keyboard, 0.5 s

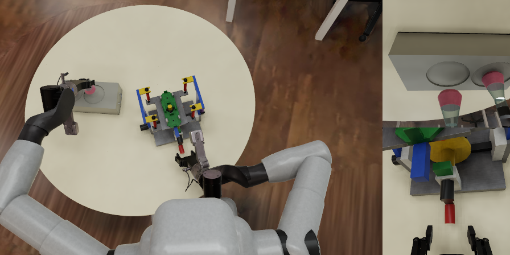R -40 1107 274, -36 74 57, 93 25 26, 52. L -430 993 538, 1 77 64, -100 -1 2, 20. Camera 1176, -2 94 33, 100 2 0

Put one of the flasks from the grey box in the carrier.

L> a1 r1 x20
